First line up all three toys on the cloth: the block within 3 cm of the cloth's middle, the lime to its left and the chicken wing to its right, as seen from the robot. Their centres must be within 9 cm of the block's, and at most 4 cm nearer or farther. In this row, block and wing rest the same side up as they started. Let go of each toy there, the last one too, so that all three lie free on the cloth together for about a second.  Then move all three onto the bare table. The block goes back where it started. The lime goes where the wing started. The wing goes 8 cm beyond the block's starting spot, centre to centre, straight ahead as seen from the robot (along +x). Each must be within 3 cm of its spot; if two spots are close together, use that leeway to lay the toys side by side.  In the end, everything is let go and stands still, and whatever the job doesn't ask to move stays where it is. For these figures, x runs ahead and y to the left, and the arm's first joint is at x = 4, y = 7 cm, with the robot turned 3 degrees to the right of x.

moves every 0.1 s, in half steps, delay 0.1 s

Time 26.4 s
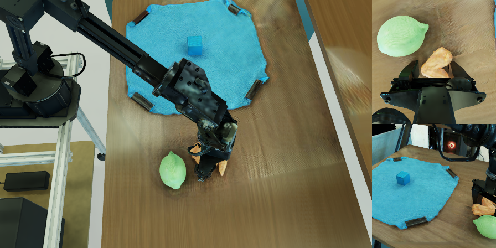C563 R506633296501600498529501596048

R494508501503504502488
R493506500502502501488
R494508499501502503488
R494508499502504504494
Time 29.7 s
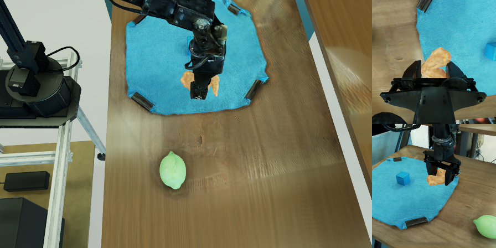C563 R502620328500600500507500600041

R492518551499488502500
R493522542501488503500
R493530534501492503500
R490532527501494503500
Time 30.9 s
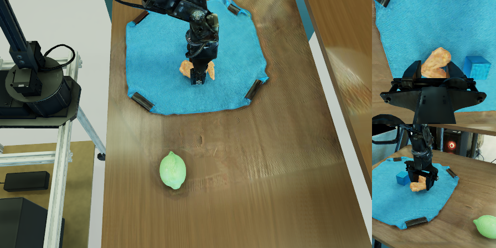C563 R502631341503600501496499600041

R493522500
R493514500
R493508500
R493508500
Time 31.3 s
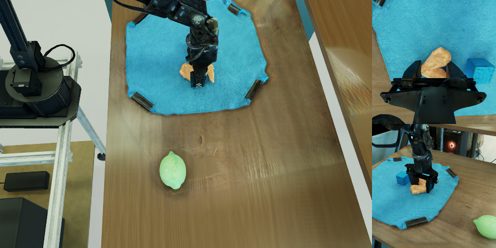C563 R502633341502600501496499600041

R493508500
R493508500
R494508499
R493508500
R493508500
R494508499
R493508500
R493508500
R493508500
R493508500
R496506500
R494508499
R493508500
R494506499500500504515
R493506500500500504515
R493488500500500504510
R494468499
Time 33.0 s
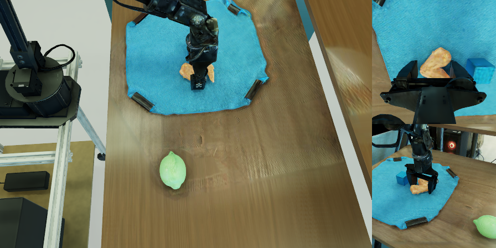C563 R502633341502600501496499600054

R493454496499512502500
R498442492498526499500
R495444481500536500500
R494452468501538498500
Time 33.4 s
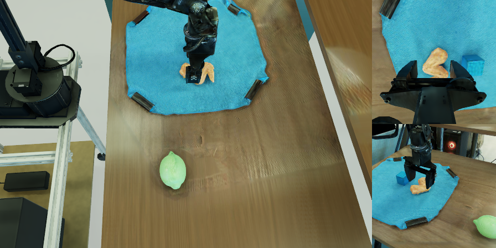C563 R500625341499600501505499600055

R489462453498540499500
R487472445500542500500
R485480444500542500500
R484486438500542500500
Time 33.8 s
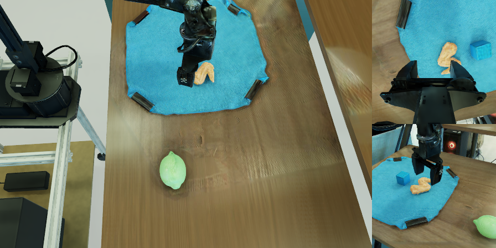C563 R499619333499600501531500595055

R484490438500542500500
R483494440502544501500
R480498441501544503500
R480498441501544503500
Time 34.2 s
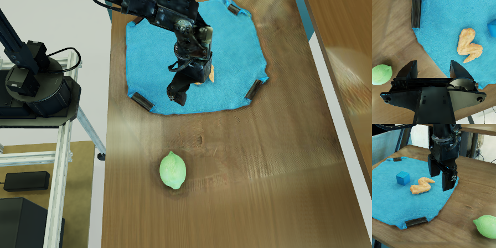C563 R497617322501600500555500584055

R480498441502542501500
R480500441502542501500
R482500442502544501500
R484500443502544501500
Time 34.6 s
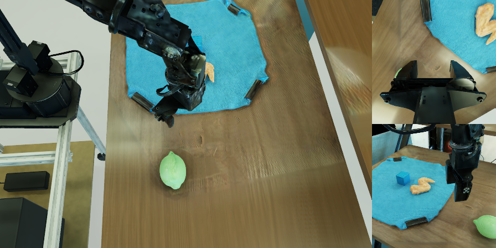C563 R494617311500600499575500566055

R482502442502544501500
R482506442503544502500
R483510445503542502500
R484512450503538502500
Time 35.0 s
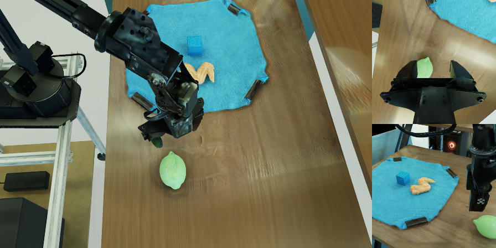C563 R492616300502600498590499543055

R486512465503528502500
R489514472503524502500
R491516476503522502500
R492518479503520502500
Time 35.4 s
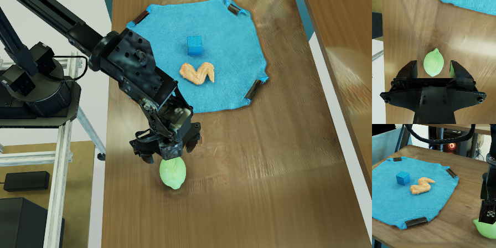C563 R490618294501600499596500527055

R494516482504518500500
R497510489503512499500
R496514495503508499500
R497518498503508499500
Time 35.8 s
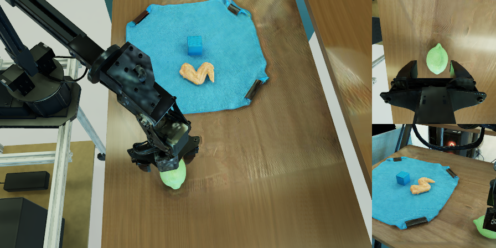C563 R489619291501600499598499519055

R496520500503508502500
R496520500503506502500
R496516502503506502500
R496512502503504502500
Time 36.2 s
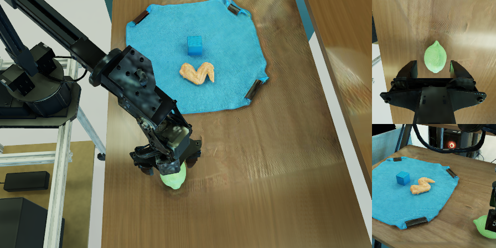C563 R490621290503600498599498517055

R494508501
R494508501
R494508501
R496508502
R497508501
R494508501
R496508502
R496508500
R494506501
R494506501
R496508502
R498522503
R500532504
R497530505
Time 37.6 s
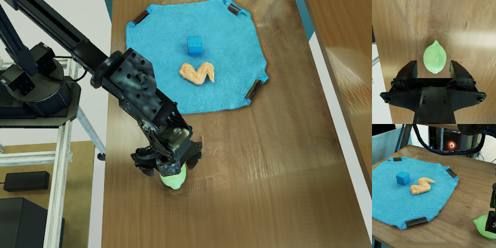C563 R490622290503600498599497516055

R496528507
R497526505
R495528504
R495526504
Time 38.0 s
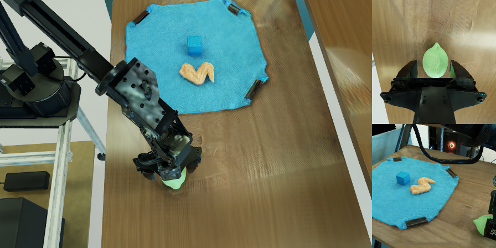C563 R490627290503600498599498516055

R495518504
R495518504
R495522504
R494524506
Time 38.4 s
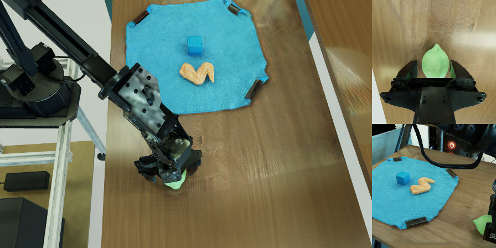C563 R490629290503600498599498516055

R494520506
R497512505
R497508505
R495508504
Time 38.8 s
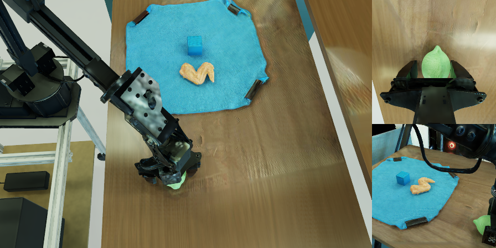C563 R490631290502600498599498516055

R497508505
R497508505
R497508505
R497508505
R497506505
R497508505
R495506504
R495506504
R496504502
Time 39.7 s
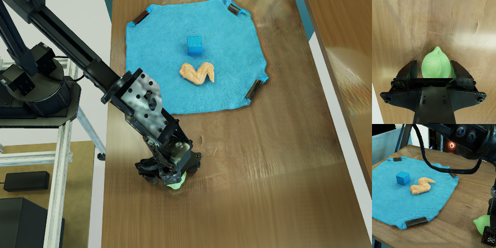C563 R490631290502600499599498516055

R499504502
R498504503
R496502502
R498504503
R496504502
R496504502
R496504502
R496504502
R499504502
R499504502502500501494
R498502503502500501494
R496504502502502501488
R497504501502502501488
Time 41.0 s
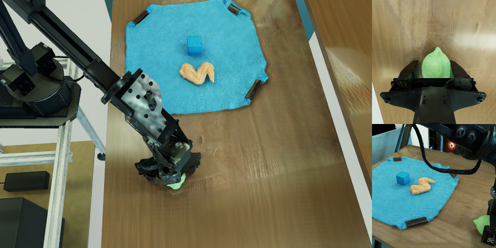C563 R490631290502600499599498516048

R499504502502500501488
R498502503502500501488
R497502501502502501494
R497504501502502501494
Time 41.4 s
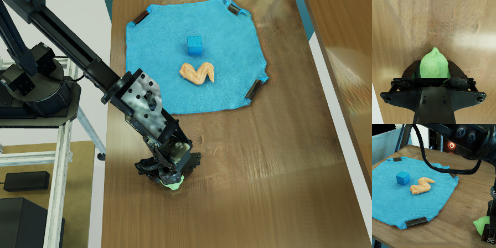C563 R490631290502600499599498516043

R498484503502500501494
R499462502502500501504
R500446523502484501500
R506436544499470497500
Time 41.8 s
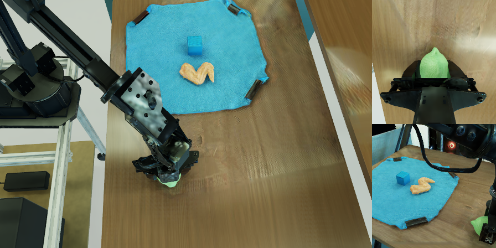C563 R489630291499600501599501516043

R510450563499462497500
R513468574499462497500
R509484562500472500500
R505490564500470500500
